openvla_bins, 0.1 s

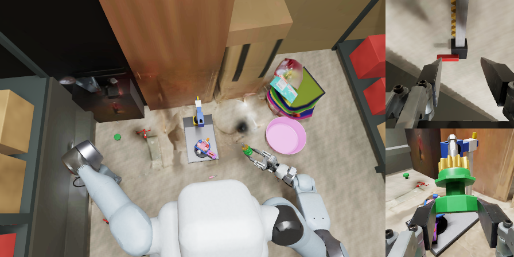R 298 125 1231, -79 -48 37, 59 -77 26, 42. L -474 481 1337, -20 75 63, 92 36 -14, 43. Camera 1493, -1 -34 -94

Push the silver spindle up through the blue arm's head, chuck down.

128 128 128 128 128 128 70 126 134 133 128 128 128 107
